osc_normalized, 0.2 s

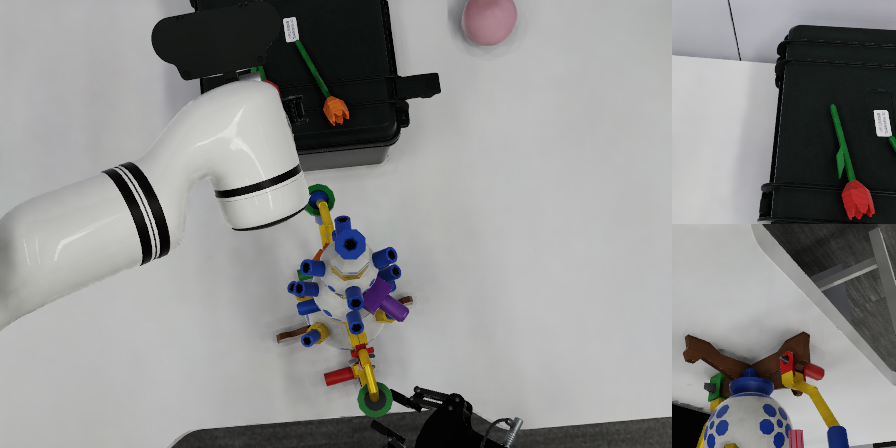R 196 -32 133, 47 72 -50, -85 53 -3, 29. L 496 89 195, 49 6 -87, 17 -99 3, 35. Camera 160 27 977, 27 -1 -96, -5 -100 0

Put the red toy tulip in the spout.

[0.000, 0.000, 0.000, 0.000, 0.000, 0.000, 0.03, 0.000, 0.000, 0.000, 0.000, 0.000, 0.000, -0.16]
